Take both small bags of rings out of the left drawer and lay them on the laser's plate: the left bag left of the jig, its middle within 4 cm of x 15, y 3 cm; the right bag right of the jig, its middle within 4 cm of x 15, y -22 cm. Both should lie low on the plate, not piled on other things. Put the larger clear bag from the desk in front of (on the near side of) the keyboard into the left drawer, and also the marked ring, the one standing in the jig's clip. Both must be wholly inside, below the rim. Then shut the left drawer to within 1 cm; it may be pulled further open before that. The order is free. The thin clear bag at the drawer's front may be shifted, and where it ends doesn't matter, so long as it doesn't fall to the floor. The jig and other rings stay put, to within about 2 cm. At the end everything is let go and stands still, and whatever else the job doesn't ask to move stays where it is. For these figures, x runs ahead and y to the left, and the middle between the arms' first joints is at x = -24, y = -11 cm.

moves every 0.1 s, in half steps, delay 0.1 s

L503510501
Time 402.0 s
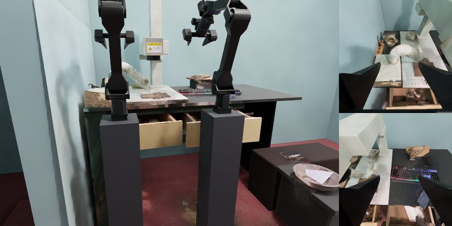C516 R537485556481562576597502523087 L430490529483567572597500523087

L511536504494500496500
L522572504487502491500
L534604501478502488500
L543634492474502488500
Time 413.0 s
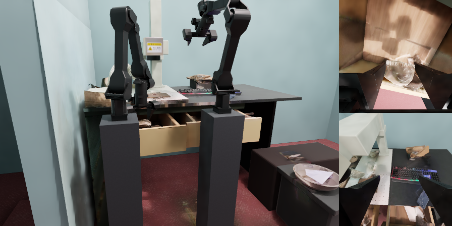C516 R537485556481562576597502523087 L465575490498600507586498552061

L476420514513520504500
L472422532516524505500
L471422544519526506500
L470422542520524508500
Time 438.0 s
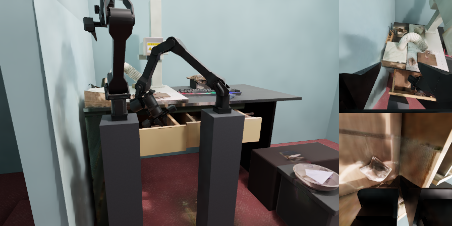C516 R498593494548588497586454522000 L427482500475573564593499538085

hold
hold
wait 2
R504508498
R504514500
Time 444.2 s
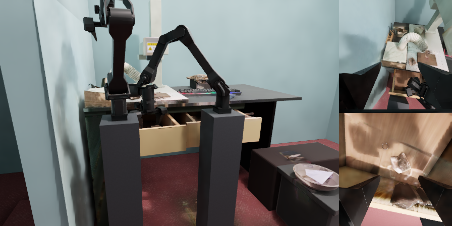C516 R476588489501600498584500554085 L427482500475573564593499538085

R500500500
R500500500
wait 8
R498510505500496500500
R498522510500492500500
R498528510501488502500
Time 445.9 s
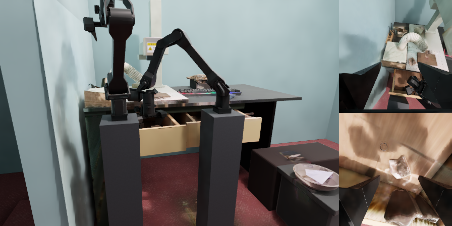C516 R475596492501600499578500562085 L427482500475573564593499538085

R498528510500488500500
R498528510500488500500
R497520508501492502500
R500518504
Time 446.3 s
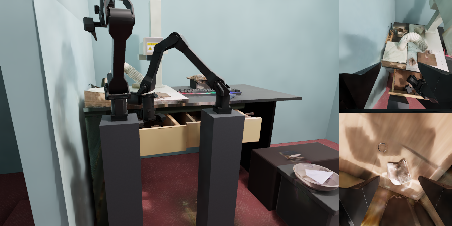C516 R475600493500600499574500567085 L427482500475573564593499538085

R503520501
R503522501
R502522499
R500522500
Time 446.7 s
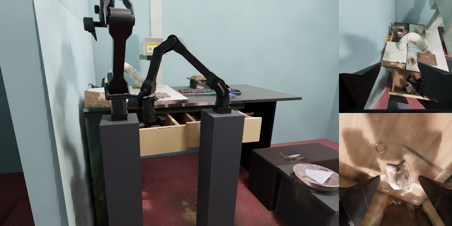C516 R475604493501600499574500567085 L428482500475573564593499538085

R500522500
R498512501500500500494
R498504501500500500494
R500500500500500500489
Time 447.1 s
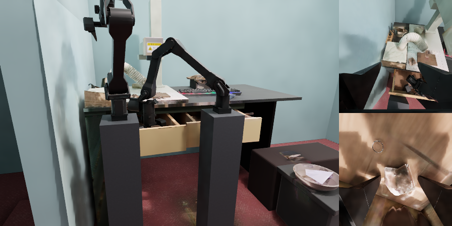C516 R475607493500600499574500567076 L428482500475573564593499538085

R502500499500500500489
R502502499499500498489
R500500500500500500489
R500502500500500500489
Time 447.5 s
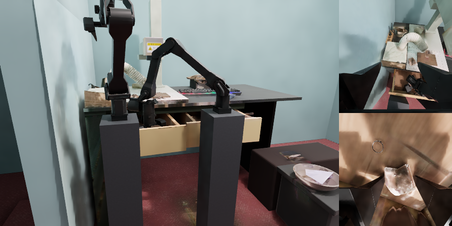C516 R475607493501600499574500567056 L428482500475573564593499538085

R500500500500500500489
R500500500500500500489
R500500500500500500494
R502500499500500500489
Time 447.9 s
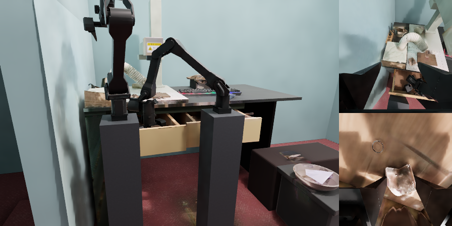C516 R475607493501600499574500567051 L428482500475573564593499538085

R501500502500500500494
R500500500500500500494
R499454498500500500494
R501408497500500500505
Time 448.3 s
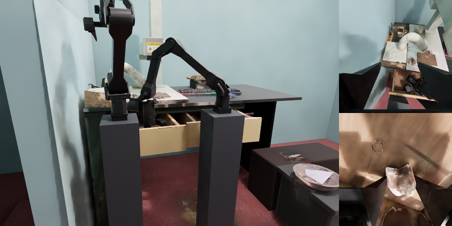C516 R475605493500600499574501567051 L428482500475573564593499538085

R511394499507508505500
R525406501513516509500
R531414504519520511500
R531410504520520512500
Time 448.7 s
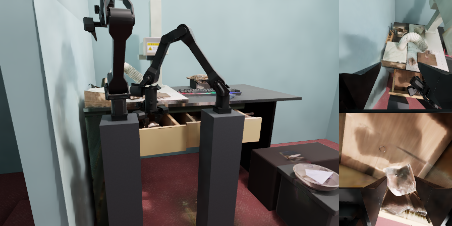C516 R479582494495600508580499559051 L428482500475573564593499538085

R547420530514516511500
R561430554510512506500
R568434569510510506500
R569434566510510506500
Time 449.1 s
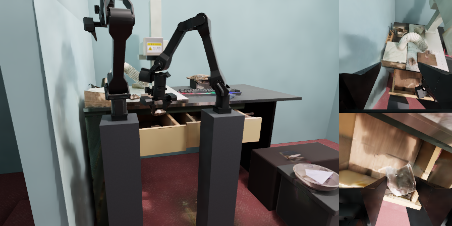C516 R489569503491598516585499553051 L428482500475573564593499538085

R566436565510508506500
R567434567509508504500
R567434567509510504500
R567432567510510506500
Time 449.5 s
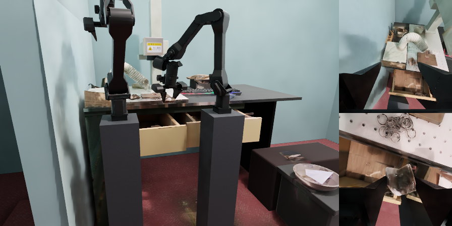C516 R504554518488596524589499546051 L427482500475573564593499538085

R565432566510510506500
R566434568510510506500
R566434565508508507500
R566434565510508506500
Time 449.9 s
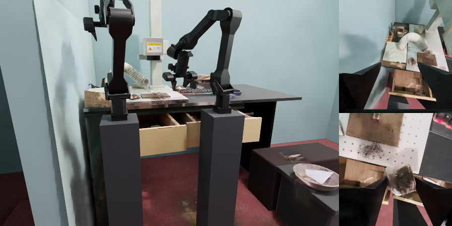C516 R515543530486594530592500540051 L427482500475573564593499538085

R540460540506506504500
R511486512
hold
hold
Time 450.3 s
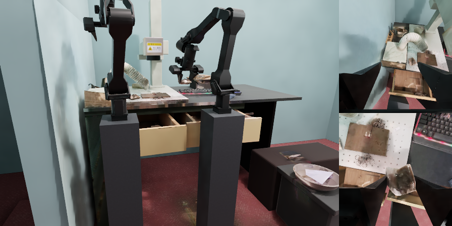C516 R520537535485593533592501538051 L428482500475573564593499538085

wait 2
R497508508496494497500
R492516515491488496500
R490518521491486496500
R488516517494488496500
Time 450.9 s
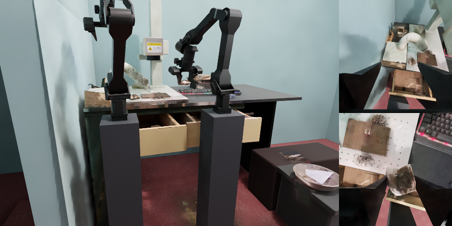C516 R519540537486595528590501544051 L428482500475573564593499538085

R490516516494488496500
R489516519491486496500
R490518521491486496500
R493516517491488496500
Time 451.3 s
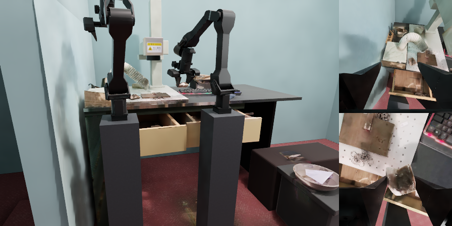C516 R517544541487597521586501551051 L428482500475573564593499538085

R490516516493488495500
R488518517491486496500
R488520522491486496500
R490516516492488497500
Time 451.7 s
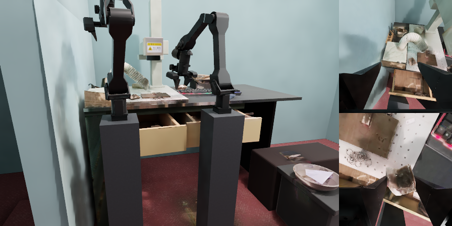C516 R515548544488598514581501559051 L428482500475573564593499538085

R492516515493488495500
R491518518491486496500
R489520519490486494500
R490516516493488495500
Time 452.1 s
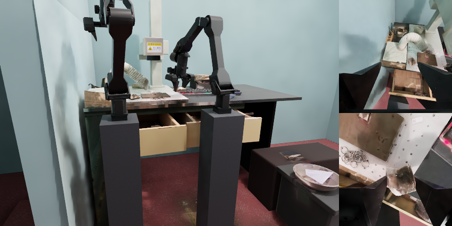C516 R514552547491599507576503565051 L428482500475573564593499538085

R494516519496494497500
R496520518
R496520518
R496520513
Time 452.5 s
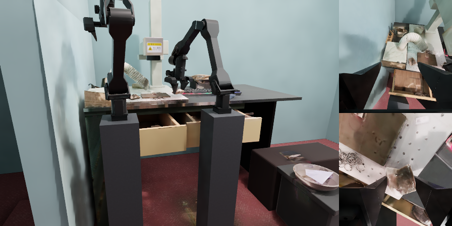C516 R513556550492600505574503567051 L428482500475573564593499538085

R498516510
R500510504501500502521
R500504500500498500521
R500500500500500500513
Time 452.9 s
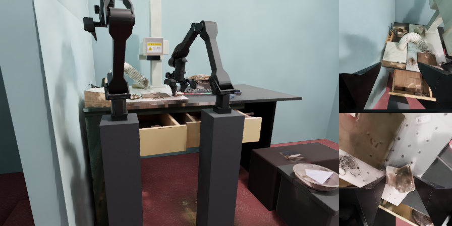C516 R512558551492600505574503567073 L428482500475573564593499538085

hold
hold
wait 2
R504470498
R506438495
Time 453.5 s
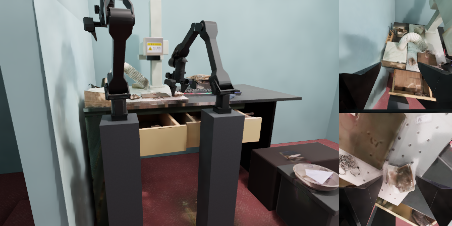C516 R512557551491600505574503567072 L428482500475573564593499538085

R533424494503500501515
R560428494500500500515
R544458498500500500507
R515486499
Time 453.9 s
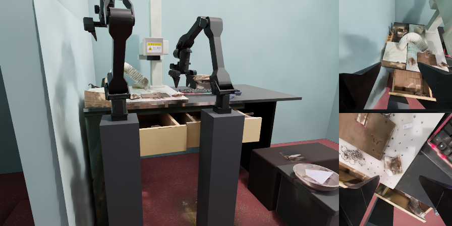C516 R521543550492600505574503567086 L428482500475573564593499538085

hold
hold
hold
R509504504499504498500
R536506522497522499500
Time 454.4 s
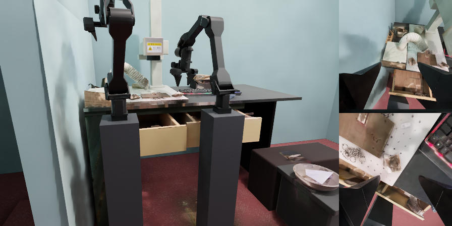C516 R521543550492600505574503567086 L428482500475573564593499538085

R572508540496544500500
R608512555495564498500
R639518557494578496500
R661522553494588496500
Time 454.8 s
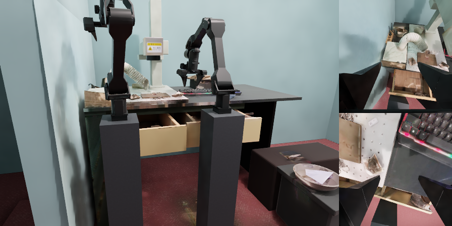C516 R540546560495600504595504532086 L428482500475573564593499538085

R675524539492592497500
R676524521493590499500
R668522505493584499500
R648520492495572498500
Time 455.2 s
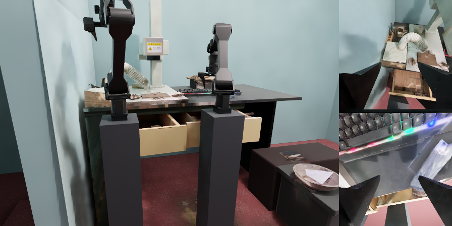C516 R579552566498600500594502465086 L427482500475573564593499538085

R613516488495556498500
R567510491497534499500
R527504495498514501500
R504500500
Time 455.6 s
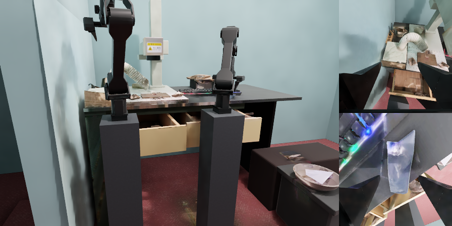C516 R592554564499600498584500446086 L427482500475573564593499538085

hold
hold
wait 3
R500512500
R497524499502502499500
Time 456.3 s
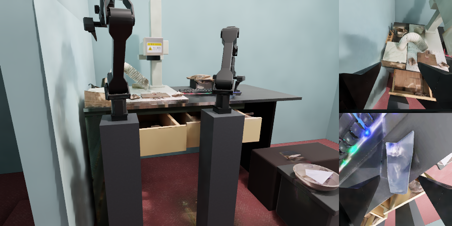C516 R591555564499600498584500446086 L427482500475573564593499538085

R496532497
R496532497500502500500
R497530499498504501500
R500528500
